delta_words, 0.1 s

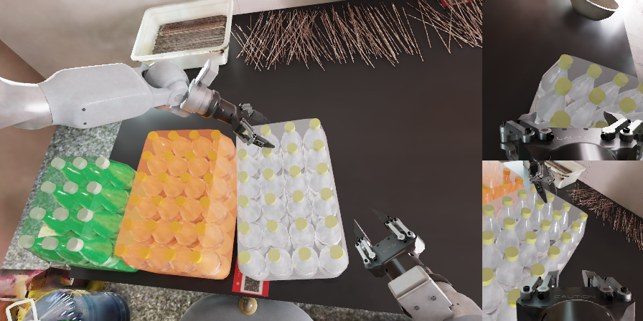R 119 568 151, -17 63 76, 84 -32 45, 37. L -52 642 403, 74 66 -16, 10 -34 -94, 101. Camera 858, -18 87 46, 98 21 0

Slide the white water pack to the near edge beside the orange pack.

R left 12 up 3 near 9 tipnear 1 cw 4 tipleft 7 open 42 L near 3 tipaway 0
